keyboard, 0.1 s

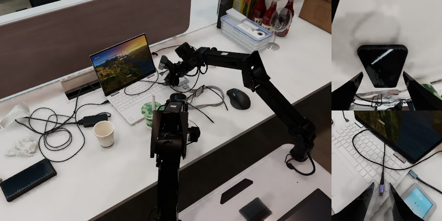R 0 899 1032, -67 74 11, 18 1 98, 34. L 44 904 698, 4 97 24, -99 0 15, 88. Camera 929, 0 73 68, 100 0 0

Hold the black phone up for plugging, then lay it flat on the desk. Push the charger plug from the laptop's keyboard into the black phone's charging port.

R> x1 L> f2
